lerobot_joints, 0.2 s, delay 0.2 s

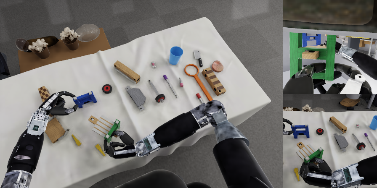R joints -65 -28 89 -99 125 12 20, 323 45 63, 82 57 -8, -57 82 -5, 15, tips 27 23 142, 16 61 140, 2 26 75, -14 30 76, -32 34 79. L joints -66 33 -60 -33 41 -10 -24, 525 123 65, -1 -94 -34, 100 -1 -1, 36, tips -15 18 141, -5 77 137, 6 33 70, 22 35 69, 39 39 69. Camera 125 -7 764, 41 -18 -89, -39 -92 1
{"right_j1.pos": -64.8, "right_j2.pos": -28.3, "right_j3.pos": 89.3, "right_j4.pos": -99.3, "right_j5.pos": 125.3, "right_j6.pos": 12.4, "right_j7.pos": 19.8, "right_grip.pos": 15, "right_thumb_x.pos": 27.4, "right_thumb_y.pos": 23.1, "right_thumb_z.pos": 141.9, "right_index_x.pos": 16.0, "right_index_y.pos": 60.8, "right_index_z.pos": 139.9, "right_middle_x.pos": 1.8, "right_middle_y.pos": 26.4, "right_middle_z.pos": 74.6, "right_ring_x.pos": -14.4, "right_ring_y.pos": 29.7, "right_ring_z.pos": 76.1, "right_little_x.pos": -31.7, "right_little_y.pos": 33.5, "right_little_z.pos": 78.7, "left_j1.pos": -65.6, "left_j2.pos": 32.7, "left_j3.pos": -60.3, "left_j4.pos": -32.7, "left_j5.pos": 40.8, "left_j6.pos": -10.0, "left_j7.pos": -24.5, "left_grip.pos": 34, "left_thumb_x.pos": -14.6, "left_thumb_y.pos": 17.6, "left_thumb_z.pos": 141.5, "left_index_x.pos": -5.4, "left_index_y.pos": 77.1, "left_index_z.pos": 136.9, "left_middle_x.pos": 5.7, "left_middle_y.pos": 33.0, "left_middle_z.pos": 69.5, "left_ring_x.pos": 22.1, "left_ring_y.pos": 34.6, "left_ring_z.pos": 68.6, "left_little_x.pos": 38.7, "left_little_y.pos": 38.8, "left_little_z.pos": 69.5}

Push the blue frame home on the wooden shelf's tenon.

{"right_j1.pos": -64.8, "right_j2.pos": -28.3, "right_j3.pos": 89.3, "right_j4.pos": -99.3, "right_j5.pos": 125.3, "right_j6.pos": 12.4, "right_j7.pos": 19.8, "right_grip.pos": 0, "right_thumb_x.pos": 27.4, "right_thumb_y.pos": 23.1, "right_thumb_z.pos": 141.9, "right_index_x.pos": 16.0, "right_index_y.pos": 60.5, "right_index_z.pos": 139.8, "right_middle_x.pos": 1.8, "right_middle_y.pos": 26.4, "right_middle_z.pos": 74.6, "right_ring_x.pos": -14.4, "right_ring_y.pos": 29.7, "right_ring_z.pos": 76.1, "right_little_x.pos": -31.7, "right_little_y.pos": 33.5, "right_little_z.pos": 78.7, "left_j1.pos": -65.3, "left_j2.pos": 31.5, "left_j3.pos": -60.4, "left_j4.pos": -31.6, "left_j5.pos": 40.3, "left_j6.pos": -11.3, "left_j7.pos": -23.7, "left_grip.pos": 31, "left_thumb_x.pos": -14.6, "left_thumb_y.pos": 17.5, "left_thumb_z.pos": 141.5, "left_index_x.pos": -5.4, "left_index_y.pos": 77.2, "left_index_z.pos": 137.0, "left_middle_x.pos": 5.7, "left_middle_y.pos": 33.0, "left_middle_z.pos": 69.5, "left_ring_x.pos": 22.1, "left_ring_y.pos": 34.6, "left_ring_z.pos": 68.6, "left_little_x.pos": 38.7, "left_little_y.pos": 38.8, "left_little_z.pos": 69.5}
